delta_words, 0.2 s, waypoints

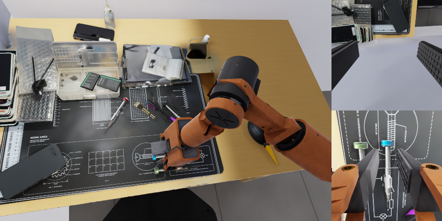R 65 580 133, -15 99 4, -13 -6 99, 24. L -325 268 140, 2 100 -3, 11 -3 -99, 73. Camera 608, 12 90 41, 99 -13 0

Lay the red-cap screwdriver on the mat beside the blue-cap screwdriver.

R left 3 up 27 away 9 tipnear 2 cw 8 tipleft 1 open 2 L right 0 tipaway 0
